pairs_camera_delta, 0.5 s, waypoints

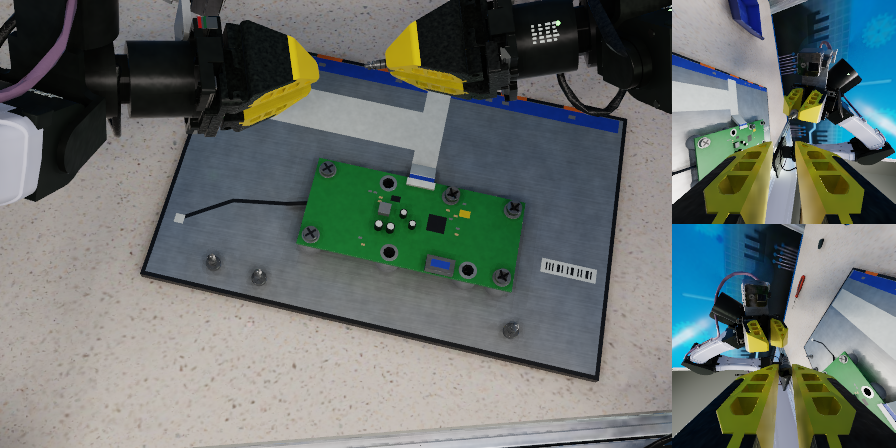R 53 -130 632, -97 12 19, 21 12 97, 13. L -29 -115 625, 95 -7 31, 29 -24 -93, 22. Camera 711, 2 -37 -93

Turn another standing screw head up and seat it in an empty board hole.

R: position x=+37 y=+61 z=+3 rotation rx=+11.5 ry=+13.2 rz=-22.1 grip=-13 | L: position x=-25 y=+52 z=+16 rotation rx=+8.3 ry=-15.9 rz=+13.1 grip=+1
